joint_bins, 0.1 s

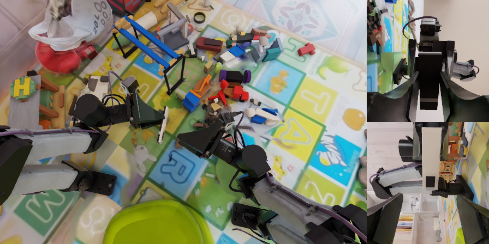R joints 40 86 15 70 -29 90, 187 -1 178, 35 94 -2, -2 -1 -100, 79. L joints -16 87 15 70 50 -90, 238 81 173, 40 -92 -3, 4 -1 100, 30. Camera 95 -19 697, 26 6 -96, 21 -98 0

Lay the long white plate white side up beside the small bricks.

128 128 128 128 128 128 234 128 128 128 127 128 128 57
